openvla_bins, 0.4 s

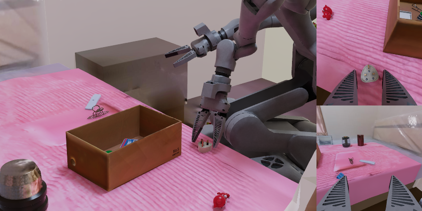R 58 -203 2238, -90 43 -8, -27 -40 88, 119. L 165 127 1779, -26 97 -4, -84 -21 49, 74. Camera 833, 0 -92 -38

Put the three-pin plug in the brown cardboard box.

128 128 128 128 128 128 253 127 134 128 128 128 128 159
